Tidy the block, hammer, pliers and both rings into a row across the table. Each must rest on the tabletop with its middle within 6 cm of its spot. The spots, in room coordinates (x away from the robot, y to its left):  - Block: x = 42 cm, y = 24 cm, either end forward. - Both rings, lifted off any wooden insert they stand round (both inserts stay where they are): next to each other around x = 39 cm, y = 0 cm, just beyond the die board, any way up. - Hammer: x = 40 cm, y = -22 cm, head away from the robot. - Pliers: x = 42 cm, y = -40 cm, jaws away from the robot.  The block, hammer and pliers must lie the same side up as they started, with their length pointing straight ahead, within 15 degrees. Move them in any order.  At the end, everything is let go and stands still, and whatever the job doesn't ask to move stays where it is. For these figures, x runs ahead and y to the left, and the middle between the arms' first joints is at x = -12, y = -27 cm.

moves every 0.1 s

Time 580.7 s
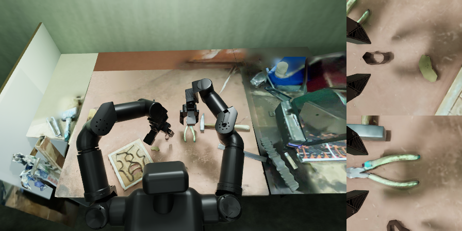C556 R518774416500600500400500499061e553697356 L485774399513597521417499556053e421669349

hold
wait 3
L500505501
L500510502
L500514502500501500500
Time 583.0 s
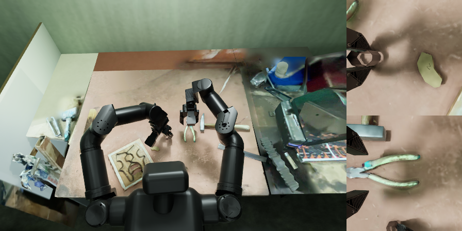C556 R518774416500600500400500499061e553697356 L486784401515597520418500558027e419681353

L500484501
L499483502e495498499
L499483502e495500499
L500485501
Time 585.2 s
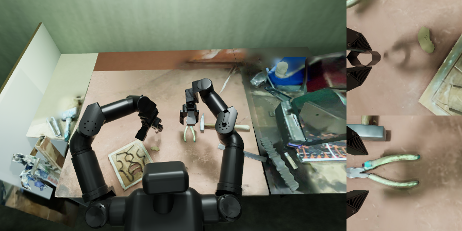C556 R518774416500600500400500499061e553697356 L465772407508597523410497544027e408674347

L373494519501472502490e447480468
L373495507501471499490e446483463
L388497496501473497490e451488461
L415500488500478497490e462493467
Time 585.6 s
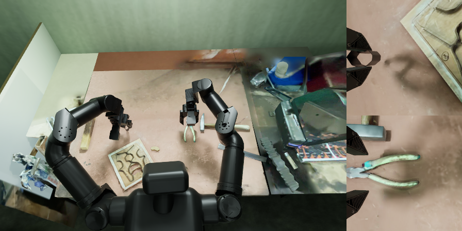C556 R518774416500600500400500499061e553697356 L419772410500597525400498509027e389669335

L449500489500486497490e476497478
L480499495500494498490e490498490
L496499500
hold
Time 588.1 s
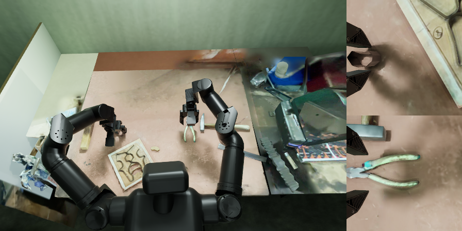C556 R518774416500600500400500499061e553697356 L410785408500597525400500500040e383674334

hold
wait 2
L499495500
L500491499
L500488499
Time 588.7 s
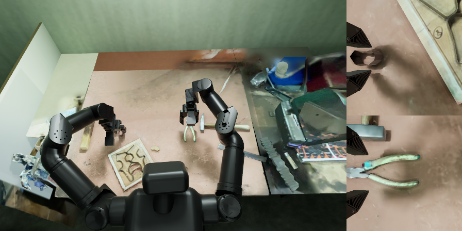C556 R518774416500600500400500499061e553697356 L410783408500597525400500500040e383673333

L500488498
L500487498500500500515
L500487498500500500515
L501487498500500500511
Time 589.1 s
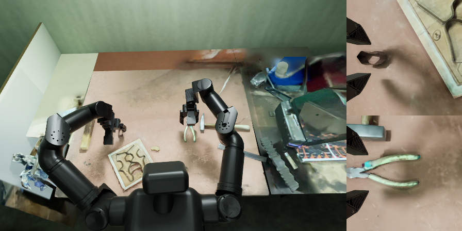C556 R518774416500600500400500499061e553697356 L410778407500597525400500500052e383671331

L501487498
L501487498
L500487498
L500492499
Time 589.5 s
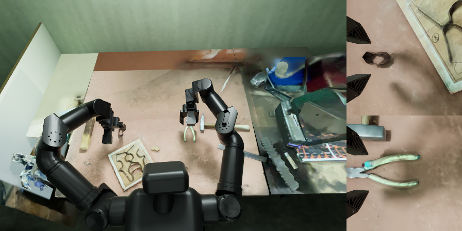C556 R518774416500600500400500499061e553697356 L410774407500597525400500500054e382669330

L500497500
hold
hold
L508501501e502500503
L530501506501501500500e510501510
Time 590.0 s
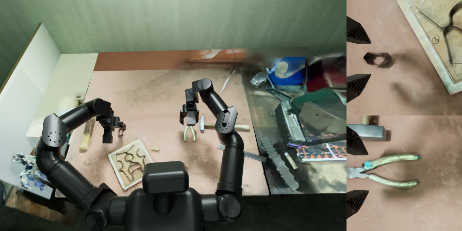C556 R518774416500600500400500499061e553697356 L412773407500597525400500499054e384669331

L563502509e521504521
L595506502499503498500e531508530
L618511487495504497500e540513536
L630516465491504497500e548520538
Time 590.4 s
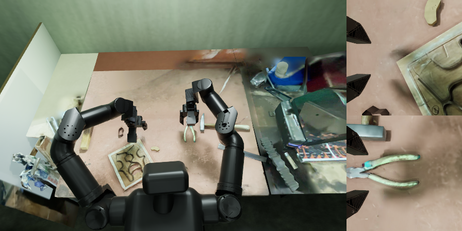C556 R518774416500600500400500499061e553697356 L449774406502597523400502500054e396672341

L635517440487504497500e552526537
L628515415482504498500e554531532
L613509398478505499500e553534527
L592500392477505500500e549534520
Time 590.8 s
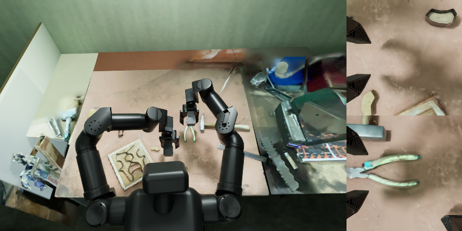C556 R518774416500600500400500499061e553697356 L494777372502600498400502501054e415682352

L569493399478506502500e542530514
L547489418482506502500e533524508
L528491448489504501500e520516504
L512496477496502500500e508507502
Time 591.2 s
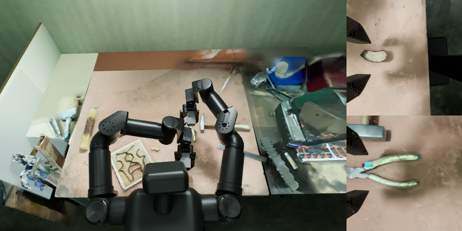C556 R518774416500600500400500499061e553697356 L509774345498597477400500507054e427690355

L504500494
L501500499
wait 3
L501505498
L501510497
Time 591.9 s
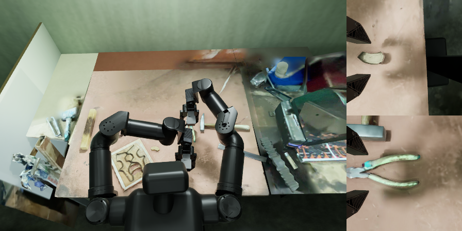C556 R518774416500600500400500499061e553697356 L510775344499597477400500507054e427692355

L500514496499499500500
L500515496e499516501
L499515496e498518501
L500514494
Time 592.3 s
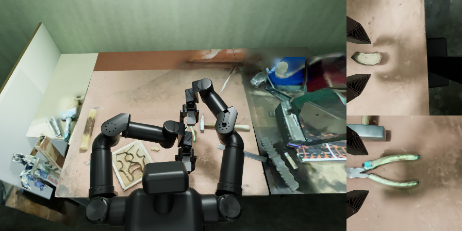C556 R518774416500600500400500499061e553697356 L510780343499597477400500507054e427696356

L500513496500499500489
L500513496500499500489
L499512496500500501491e499515500
L499510496e499517500
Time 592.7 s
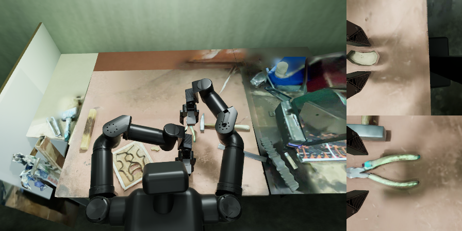C556 R518774416500600500400500499061e553697356 L510784342499598478400500506045e427700356

L501505495499500499460
L500502498499500499460
L500500501499500500465
L500500501500500500472
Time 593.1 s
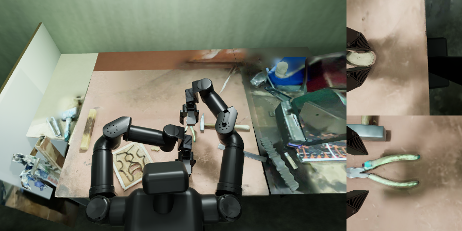C556 R518774416500600500400500499061e553697356 L510786341499597477400500506028e427702356

L500500500500500500472
L500500499500500500472
L500496500
L500491500
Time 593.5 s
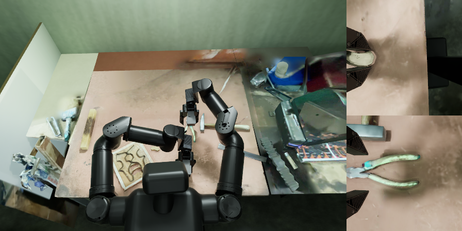C556 R518774416500600500400500499061e553697356 L510785341499597477400500506028e427702356

L500486501
L500485502
L500484502e496501500
L499484501e496502500
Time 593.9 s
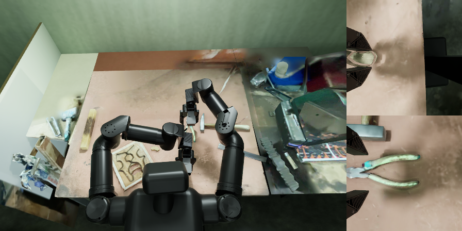C556 R518774416500600500400500499061e553697356 L510779341499597477400500506028e426700356

L501485500
L500486500
L500485501
L500485501
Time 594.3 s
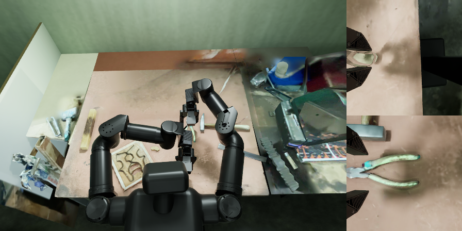C556 R518774416500600500400500499061e553697356 L510774341499597476400500506029e425699356

L500490502
L499496502
hold
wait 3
L494501510500496501490e495498499
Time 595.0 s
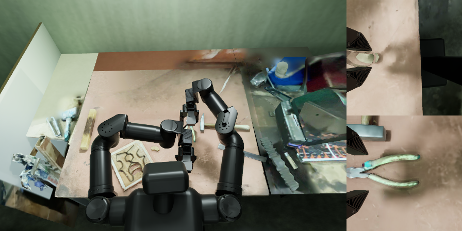C556 R518774416500600500400500499061e553697356 L510772341499597477400500505029e423698355

L478504537500487502490e481496497
L453507573500474503490e462493494
L424507601500463503490e446490487
L397504611500456503490e438488480
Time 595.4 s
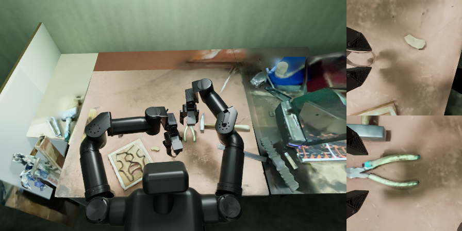C556 R518774416500600500400500499061e553697356 L489774371505597476405497468029e410696353

L374499607501452501490e435489473
L417498562501471500490e460493481
L412496549502473500490e463495479
L400494545502469498490e461496474
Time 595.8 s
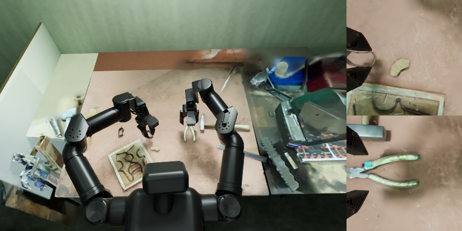C556 R518774416500600500400500499061e553697356 L459774396513597480424497435029e394693346

L384494545503465498490e458497470
L425495523502479499490e475498480
L469498508501492500490e490499492
L494499501
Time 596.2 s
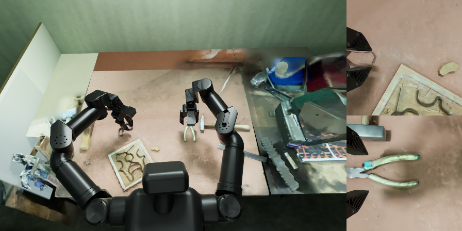C556 R518774416500600500400500499061e553697356 L427772409520597489450500413029e382692338

hold
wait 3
L500506500
L500511500
L499516499
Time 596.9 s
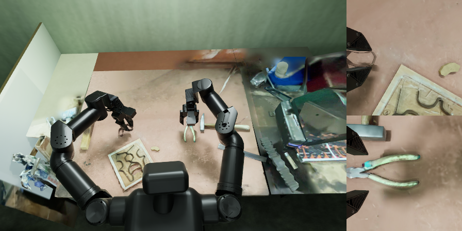C556 R518774416500600500400500499061e553697356 L427774409521597489450501413029e382693338

L499517500
L500517500
L501517499
L501517499
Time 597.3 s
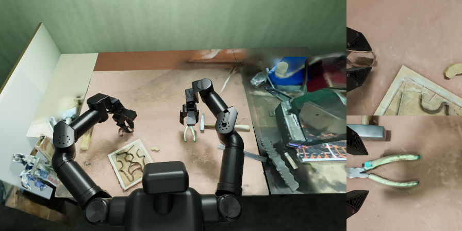C556 R518774416500600500400500499061e553697356 L427780409521597489450501413029e382695339

L500516499
L500514499
L500512499
L500507500500500500515
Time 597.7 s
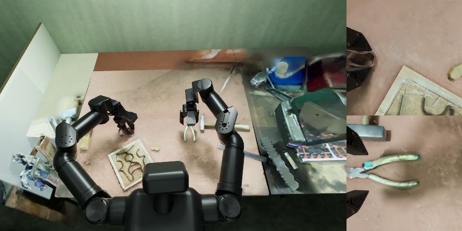C556 R518774416500600500400500499061e553697356 L427785409521597489450501413029e383697339

L500504500500500500515
L500502500500500500513
L500501500500500501506
hold
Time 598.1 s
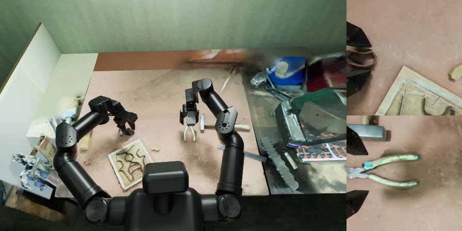C556 R518774416500600500400500499061e553697356 L427785409521597489451501413042e383697339

hold
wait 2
L499496500
L499491500
L498487501
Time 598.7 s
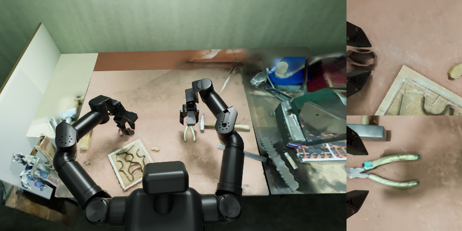C556 R518774416500600500400500499061e553697356 L426783408520597489450500413042e383696339

L498485502
L498485502500500499532
L499485502500500499532
L498485502500499499525
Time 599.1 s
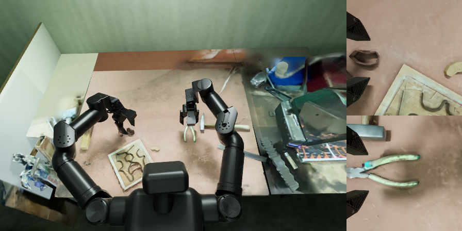C556 R518774416500600500400500499061e553697356 L426778409520597488450500413068e383695339

L498484502500499500510
L497484502
L499484502
L499485502
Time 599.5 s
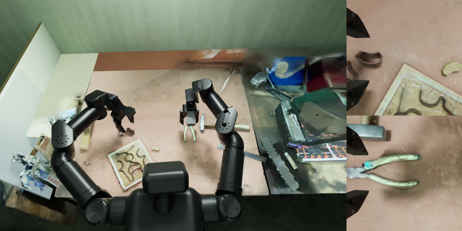C556 R518774416500600500400500499061e553697356 L425773409519597488450499413074e382693338

L498485502
L498491501
L499496501
hold
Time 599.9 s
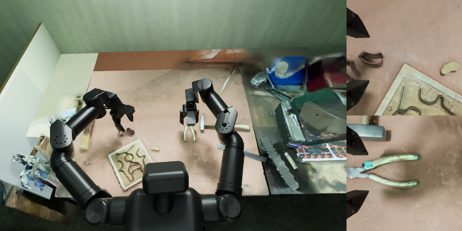C556 R518774416500600500400500499061e553697356 L425770410520597488450500413074e382692338

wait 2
R500500501500501501500e501500500
R502499503499507504500e508500499
R505497505498515508500e517499498
R512495508496521510500e527498496
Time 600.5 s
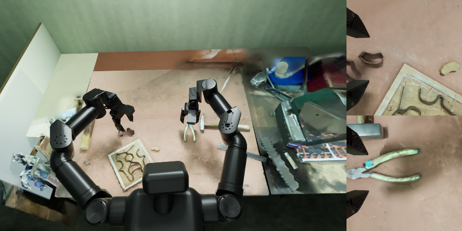C556 R518773417491600498401491513061e558697355 L425770410520597488451500413074e382692338

R517493510494527513500e532498493
R524493512493533514500e539498490
R533494512491536515500e545497486
R538494510489538516500e544498483
